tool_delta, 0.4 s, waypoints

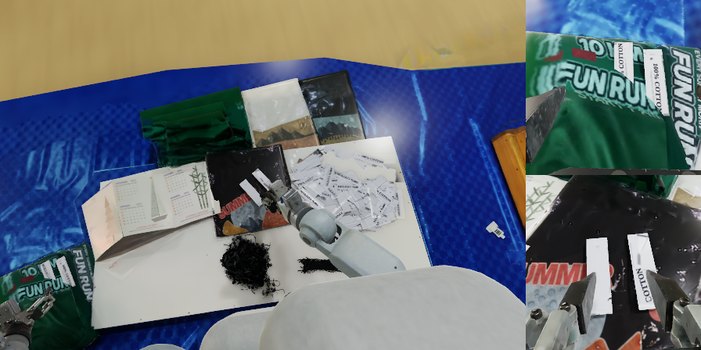R 10 1056 346, -45 68 58, 78 -1 62, 46. L -672 1025 9, -37 72 59, 85 0 52, 101. Camera 1190, 0 94 35, 100 0 0

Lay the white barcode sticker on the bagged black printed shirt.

R457597451482502515513 L500500500500500500501
